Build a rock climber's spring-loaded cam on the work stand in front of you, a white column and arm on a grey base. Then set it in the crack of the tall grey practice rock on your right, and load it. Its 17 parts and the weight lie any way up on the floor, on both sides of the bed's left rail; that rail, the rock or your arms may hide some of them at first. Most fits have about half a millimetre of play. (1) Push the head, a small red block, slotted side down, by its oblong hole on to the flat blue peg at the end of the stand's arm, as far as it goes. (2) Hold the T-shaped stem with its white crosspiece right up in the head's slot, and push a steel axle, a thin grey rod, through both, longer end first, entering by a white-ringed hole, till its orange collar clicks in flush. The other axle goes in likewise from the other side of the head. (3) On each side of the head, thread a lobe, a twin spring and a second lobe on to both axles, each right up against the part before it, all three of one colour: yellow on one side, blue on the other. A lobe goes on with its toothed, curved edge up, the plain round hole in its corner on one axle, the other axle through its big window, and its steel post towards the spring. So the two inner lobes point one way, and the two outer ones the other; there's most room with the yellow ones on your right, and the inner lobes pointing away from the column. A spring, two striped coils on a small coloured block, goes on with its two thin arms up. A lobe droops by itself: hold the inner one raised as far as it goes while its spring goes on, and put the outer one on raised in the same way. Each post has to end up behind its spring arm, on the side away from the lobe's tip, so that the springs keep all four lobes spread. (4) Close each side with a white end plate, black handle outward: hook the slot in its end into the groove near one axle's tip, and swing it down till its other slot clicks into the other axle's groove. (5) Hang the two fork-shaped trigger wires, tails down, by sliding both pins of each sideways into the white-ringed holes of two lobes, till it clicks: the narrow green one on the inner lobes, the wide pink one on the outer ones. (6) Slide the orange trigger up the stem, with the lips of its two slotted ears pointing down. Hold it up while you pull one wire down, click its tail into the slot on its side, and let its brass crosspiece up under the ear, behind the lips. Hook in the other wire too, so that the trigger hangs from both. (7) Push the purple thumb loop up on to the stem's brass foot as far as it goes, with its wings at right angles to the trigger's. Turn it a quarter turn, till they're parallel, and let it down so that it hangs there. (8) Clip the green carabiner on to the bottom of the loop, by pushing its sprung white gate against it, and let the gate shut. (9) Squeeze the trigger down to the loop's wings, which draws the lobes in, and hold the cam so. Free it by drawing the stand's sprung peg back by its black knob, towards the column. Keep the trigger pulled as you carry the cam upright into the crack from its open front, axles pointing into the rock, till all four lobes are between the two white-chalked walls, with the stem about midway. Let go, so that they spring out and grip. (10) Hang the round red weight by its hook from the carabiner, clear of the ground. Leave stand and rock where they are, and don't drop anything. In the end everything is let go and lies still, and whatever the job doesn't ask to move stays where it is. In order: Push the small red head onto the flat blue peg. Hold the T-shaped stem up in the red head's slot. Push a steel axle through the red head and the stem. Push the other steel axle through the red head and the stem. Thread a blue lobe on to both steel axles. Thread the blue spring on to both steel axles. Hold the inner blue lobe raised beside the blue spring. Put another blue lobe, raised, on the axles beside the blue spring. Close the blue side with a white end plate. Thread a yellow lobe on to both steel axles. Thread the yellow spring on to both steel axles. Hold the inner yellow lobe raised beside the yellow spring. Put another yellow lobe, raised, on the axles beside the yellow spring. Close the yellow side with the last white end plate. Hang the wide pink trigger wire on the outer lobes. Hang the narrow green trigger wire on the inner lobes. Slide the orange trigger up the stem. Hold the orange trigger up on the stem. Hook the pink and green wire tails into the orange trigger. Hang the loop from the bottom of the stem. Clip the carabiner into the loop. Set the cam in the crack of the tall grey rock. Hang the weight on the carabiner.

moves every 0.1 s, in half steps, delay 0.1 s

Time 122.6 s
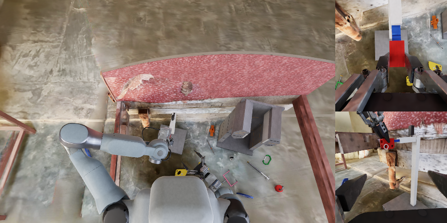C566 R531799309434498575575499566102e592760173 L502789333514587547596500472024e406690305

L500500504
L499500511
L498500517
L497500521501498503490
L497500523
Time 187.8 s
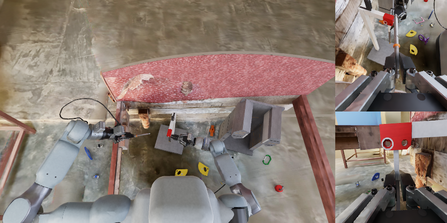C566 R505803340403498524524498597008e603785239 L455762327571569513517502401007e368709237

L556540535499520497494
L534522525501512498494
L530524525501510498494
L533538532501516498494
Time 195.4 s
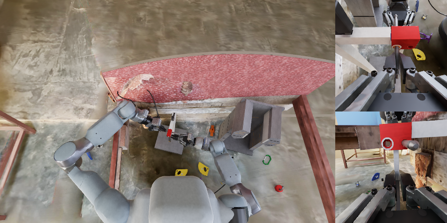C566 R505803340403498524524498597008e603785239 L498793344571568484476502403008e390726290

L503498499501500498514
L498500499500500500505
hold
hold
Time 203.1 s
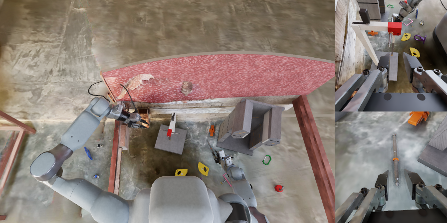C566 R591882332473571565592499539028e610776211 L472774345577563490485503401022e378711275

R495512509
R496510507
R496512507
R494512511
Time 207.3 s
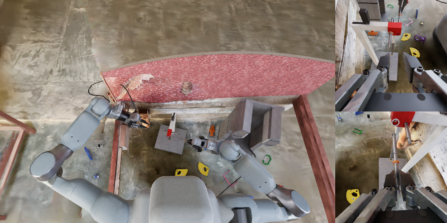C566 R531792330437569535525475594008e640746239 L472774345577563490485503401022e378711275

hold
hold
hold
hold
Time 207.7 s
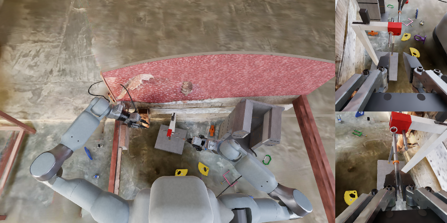C566 R531791330436568536524474593008e641744240 L472774345577563490485503401022e378711275

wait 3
R495500504
R490500506500498500493
R490500506
R492500507501500503493
R490502506e500496512
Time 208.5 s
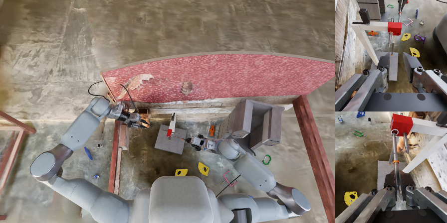C566 R529790331436568535523474594008e640745241 L472774345577563490485503401022e378711275

R488502505e502494517
R490500506
R490500506
R488500505
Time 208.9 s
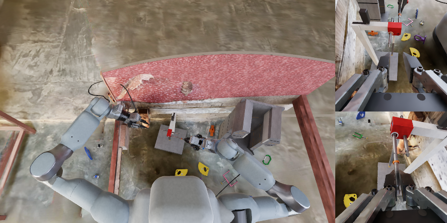C566 R527791331435567535524474594008e640745243 L472774345577563490485503401022e378711275

R486500504
R486500504e498500520
R485500506e499496522
R487500507
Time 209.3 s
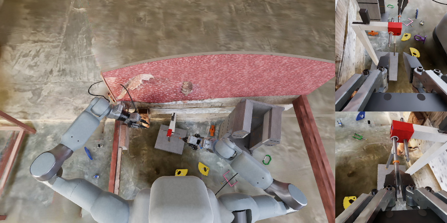C566 R524791332435567535524474594008e639747246 L472774345577563490485503401022e378711275

R488500505
R488500505
R486500504
R486500504e499496518
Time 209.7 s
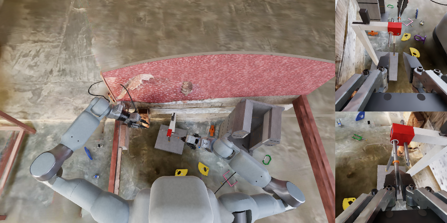C566 R522791333435567535524474594008e638748248 L472774345577563490485503401022e378711275

R488500505e500492521
R488500505
R488500505
R486500504
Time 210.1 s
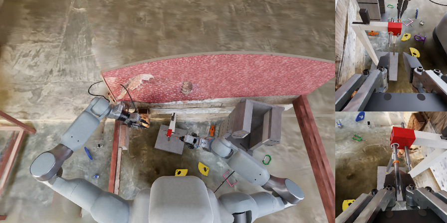C566 R519791333435567535524474594008e638748251 L472774345577563490485503401022e378711275

R484500505
R486500504e500492521
R486500504e501488523
R488500505
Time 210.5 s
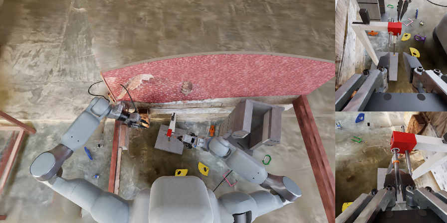C566 R517791334435567535524474594008e637749254 L472774345577563490485503401022e378711275

R486500504
R486500504
R484500505e497496521
R486500504e499490522
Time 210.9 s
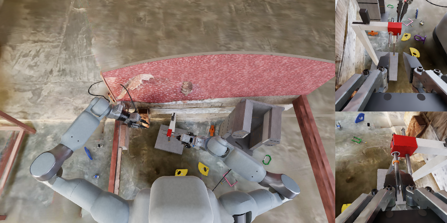C566 R514791335435567535524474593008e636749257 L472774345577563490485503401022e378711275

R488500505
R486500504
R487500502
R489500503
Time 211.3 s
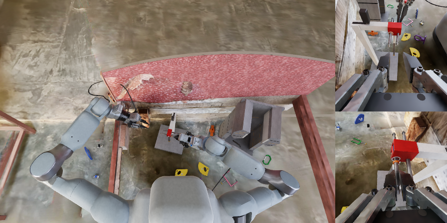C566 R512791335435567536524474593008e636747260 L472774345577563490485503401022e378711275

R486500504
R486500504
R486500504
R492500502
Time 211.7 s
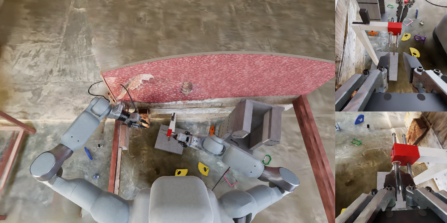C566 R510791336435567535524474593008e635745264 L472774345577563490485503401022e378711275

R500500500
R500500500
hold
hold
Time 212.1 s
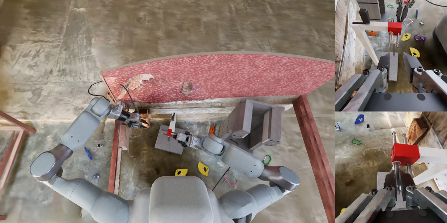C566 R510791336435567535524474594008e636744265 L472774345577563490485503401022e378711275

hold
R499500502500500500514
R499500502500500500512
R500500500500500500510
hold
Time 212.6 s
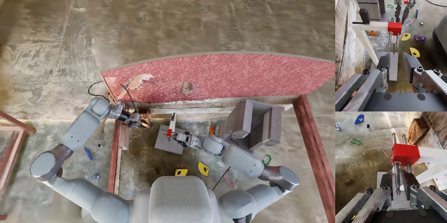C566 R510791336435567535524474594016e636744265 L472774345577563490485503401022e378711275

hold
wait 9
R505494498 L472488496497492501510
R510488494 L444478494495484502510
R515482492 L427472497494480503507
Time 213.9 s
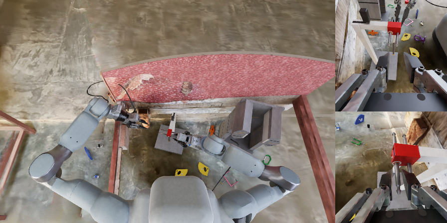C566 R510790336435567535524474594019e636743264 L469772345577563491488501401027e377710273

R510486494e512468502 L456480497496488503500
R509488496e513464505 L459480496497488501500
R513488493 L445478493495484502500
R514484492 L425474496495478502500
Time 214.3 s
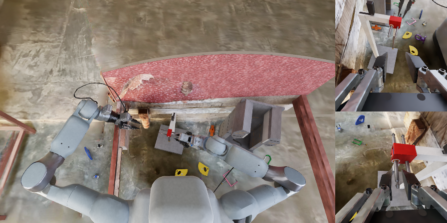C566 R513788335435567535524474594019e639738264 L458769344576564497498497400031e373709264

R508488493 L455480498497486501500
R509486496e509472500 L455484496496486503500
R512484495e513464498 L442484494494482503500
R517482493499500497500 L423484495494476503500
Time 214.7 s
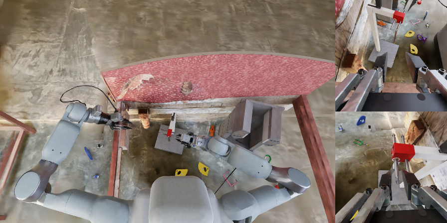C566 R515785333435567535524474594019e641734262 L447765343575565504510494401031e371708256

R509488496 L454490497497486501500
R514484499496498503500 L455496496495484502500
R527478501493496505500 L440500493492478502500
R535476507494498503500 L430502494493476505500
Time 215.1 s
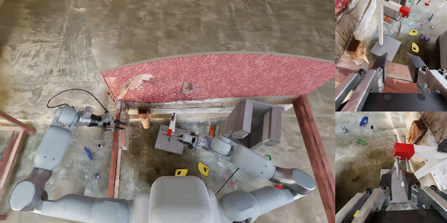C566 R518783331434568532523477595019e643729260 L436763341574567511523490403031e369708247

R542470514489496508500e514458478 L435512494493474505500
R551464514484492512500e514458478 L436522492491470504500
R552474521487496507500 L447522492492476502500
R550474521485496508500 L458536489491478504500
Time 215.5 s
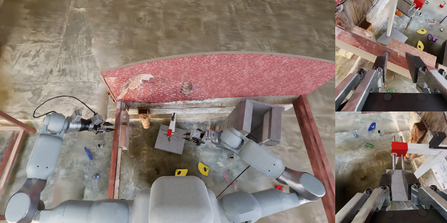C566 R526777332429566522519488597019e645722256 L423766340568570520541486410031e368708238

R554464518482492513500 L456548490490474506500
R555468528485498510500 L459544487491478504500
R531484522495502504500 L468548487491480504500
R510494507 L469558490491476504500
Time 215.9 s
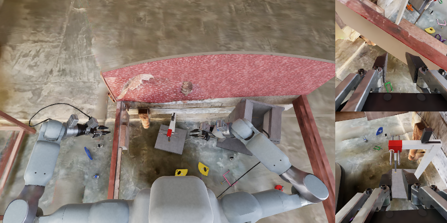C566 R535772335424563512516500599019e646720255 L415774339562573527556483419031e368709232

R502498501 L469562486491476504500
L474564486491478504500
L475568487490476506500
L475572484490476506500
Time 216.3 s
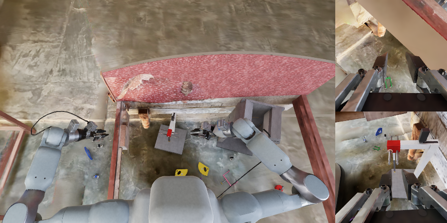C566 R535771336424563512516500599019e646720254 L409786338554577533569481431031e369708228

L476572482491478504500e502484492
L476572482491478504500e501482498
L473572483490476506500
L484544487494486503500
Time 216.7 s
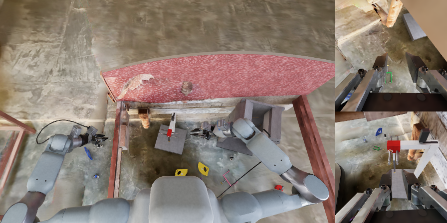C566 R535771336423563512516500599019e646720254 L404800336546581538581480445031e369706226

L483546486494486503500
L473556490493480505500
L473570483490478506500
L473570483490476506500
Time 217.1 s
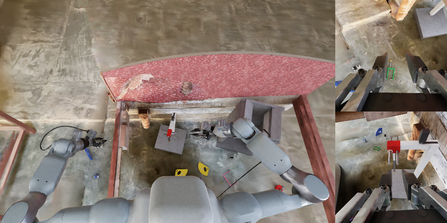C566 R535771336423563512516500599019e646720254 L400810335538584540588481457031e369706227

L467570482490476506500
L467564482491478504500
Re500490504 L463560484493476505500
Re500488504 L456562485492474507500
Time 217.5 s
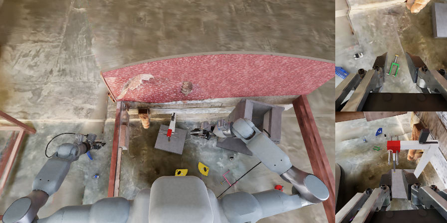C566 R535771336423563513516499599019e646719254 L394822332528587541595482474031e368706229

L461556483490478506500
L458554484491476504500
L451554485493474505500
L453552481492478507500
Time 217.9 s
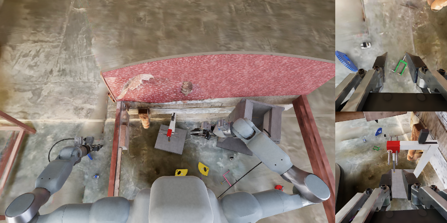C566 R535771336423563513516499599019e646718255 L386833330517590540598484492031e368707233

L452550483492478507500
L450552487492474507500
L452548483492476507500
L452546483492478507500
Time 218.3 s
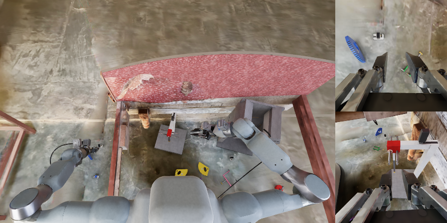C566 R535771336423563513516499599019e646718255 L377843328507593537599489510031e368709238

L445548484492476507500
L450546484493478505500
L448546483492476507500
L445546484492476507500
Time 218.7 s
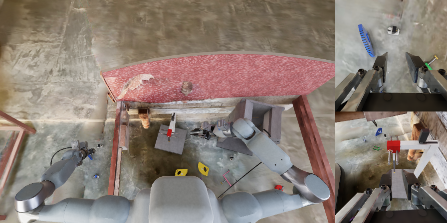C566 R535771336423563513516499599019e646718255 L367851326497594533596493527031e369712243

L451544485493478505500e504530518
L466526488495486504500e502524505
L474520493496488503500
L476522494496488503500
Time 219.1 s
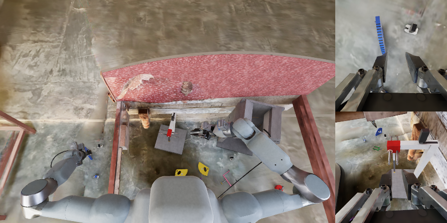C566 R535771336423563513516499599019e646718255 L360858323491595528592498538031e369716246

L476522494496490503500
L478516495496492503500
L481514494496492503500
L485512494496494503500
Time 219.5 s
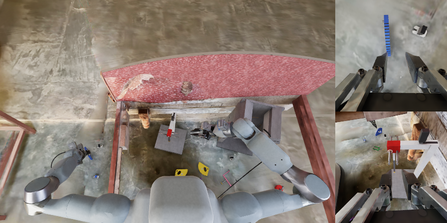C566 R535771336423563513516499599019e646718255 L356862323487596525589500546031e370719249

Re500490504 L486512492497494501500
Re500490504 L488512493497494501500
L486512492
L489510494499496502500
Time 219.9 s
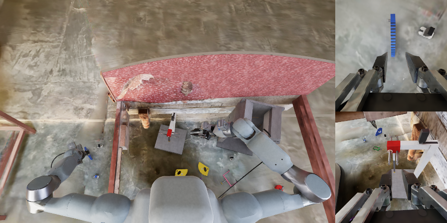C566 R535771336423563513516500599019e646717255 L354864323486596523587501549031e370720250

L492506493
L497502496
hold
hold
